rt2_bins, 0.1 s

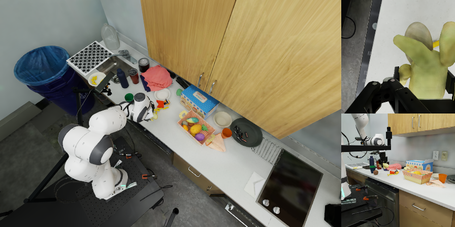R 471 205 141, 14 6 -99, 89 44 15, 61. Camera 222 -325 1277, 30 35 -89, 77 -64 1

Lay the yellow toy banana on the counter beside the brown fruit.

0 127 129 117 127 127 131 195
